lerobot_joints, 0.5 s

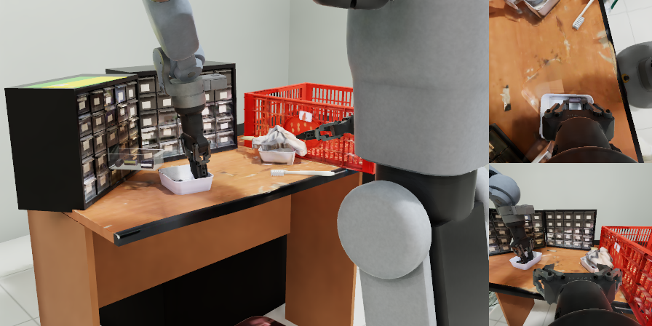R joints -98 79 34 128 9 -15 -4, 420 -212 118, 95 14 -28, 15 -99 0, 103. L joints -38 -80 104 -66 -55 22 46, 552 11 15, 0 -14 -99, -98 21 -3, 27. Camera -415 769 412, 70 -65 -28, -68 -73 0
{"right_j1.pos": -98.1, "right_j2.pos": 78.7, "right_j3.pos": 33.7, "right_j4.pos": 128.2, "right_j5.pos": 9.4, "right_j6.pos": -14.6, "right_j7.pos": -4.2, "right_grip.pos": 100, "left_j1.pos": -38.4, "left_j2.pos": -80.4, "left_j3.pos": 103.7, "left_j4.pos": -66.0, "left_j5.pos": -54.6, "left_j6.pos": 22.4, "left_j7.pos": 46.0, "left_grip.pos": 26}

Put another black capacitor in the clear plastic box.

{"right_j1.pos": -98.1, "right_j2.pos": 78.7, "right_j3.pos": 33.7, "right_j4.pos": 128.2, "right_j5.pos": 9.4, "right_j6.pos": -14.6, "right_j7.pos": -4.2, "right_grip.pos": 100, "left_j1.pos": -45.9, "left_j2.pos": -77.5, "left_j3.pos": 102.5, "left_j4.pos": -72.3, "left_j5.pos": -56.6, "left_j6.pos": 27.7, "left_j7.pos": 47.2, "left_grip.pos": 0}
